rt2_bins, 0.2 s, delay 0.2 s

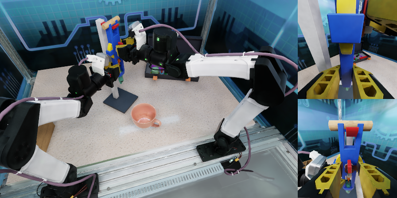R 354 22 352, 72 70 0, 70 -72 5, 34. L 362 60 259, 70 -72 1, -72 -70 0, 22. Camera -225 73 694, 64 -17 -75, -26 -96 0

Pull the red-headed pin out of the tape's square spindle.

0 128 128 128 128 128 128 162 128 128 128 128 128 128 255
